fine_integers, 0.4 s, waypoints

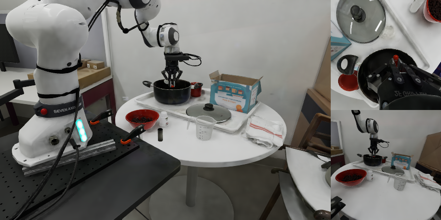R 685 145 125, -14 -14 -98, -81 59 3, 17. Camera -217 -611 482, 68 61 -40, 67 -74 0
68474,14526,12509,13424,-26295,883,1672

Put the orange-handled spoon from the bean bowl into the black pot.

69619,14944,6085,13188,-26489,1306,0
